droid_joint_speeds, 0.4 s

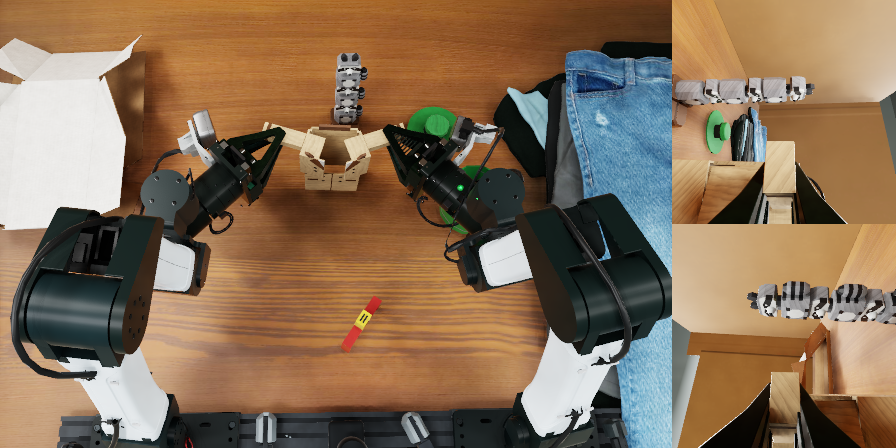R joints 14 115 32 85 -32 91, 408 -64 147, 71 70 3, 4 1 -100, 13. L joints -7 113 30 84 40 -90, 401 95 149, 69 -72 2, -3 0 100, 13. Camera 29 35 866, 32 -3 -95, -1 -100 2

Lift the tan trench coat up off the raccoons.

[0.00, 0.05, 0.00, 0.02, 0.00, 0.04, 0.92, 0.06, 0.06, -0.01, 0.03, 0.07, 0.04, 0.92]
